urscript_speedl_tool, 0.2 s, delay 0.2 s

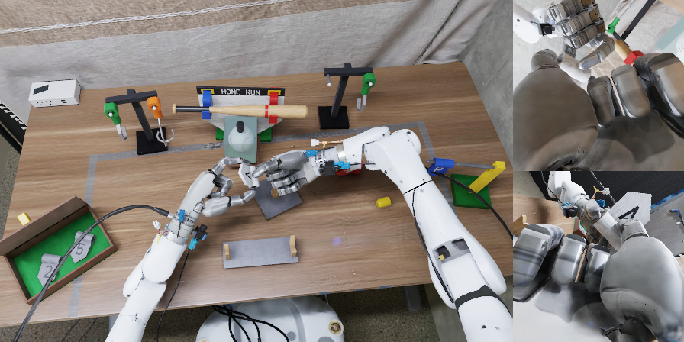R -9 795 411, -79 -25 -57, 39 -91 -15, 20, tips -47 -145 238, -45 -173 238, -21 -138 141, 0 -139 138, 20 -145 131. L -18 803 408, 98 5 19, -17 -24 96, 58, tips -58 127 237, -57 196 237, -21 140 139, 0 142 135, 20 148 127. Camera 1030, 0 88 47, 100 0 0

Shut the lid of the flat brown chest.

speedl(in_tool([0.022, 0.014, -0.145, 0.16, 0.00, -0.18]), a=5) # right
rq_move(255) # right
set_thumb([0.000, 0.000, 0.000]) # right
set_index([0.000, 0.000, 0.000]) # right
set_middle([0.000, 0.000, 0.000]) # right
set_ring([0.000, 0.000, 0.000]) # right
set_little([0.000, 0.000, 0.000]) # right
speedl(in_tool([-0.008, 0.010, -0.165, 0.01, 0.00, 0.03]), a=5) # left
rq_move(91) # left
set_thumb([0.000, 0.000, 0.000]) # left
set_index([0.000, 0.000, 0.000]) # left
set_middle([0.000, 0.000, 0.000]) # left
set_ring([0.000, 0.000, 0.000]) # left
set_little([0.000, 0.000, 0.000]) # left
